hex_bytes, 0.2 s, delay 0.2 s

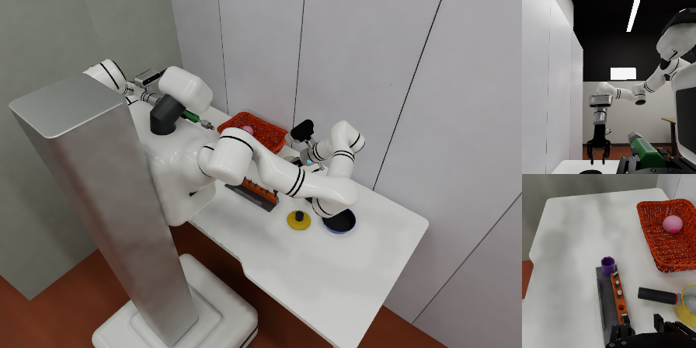R 73 840 838, -50 76 41, 68 4 73, 35. L -261 704 981, 79 -11 -61, -61 1 -79, 28. Camera 1027, 0 72 70, 100 0 0

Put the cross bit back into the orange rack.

94576881C81F9517E372D800800800800800800FDB
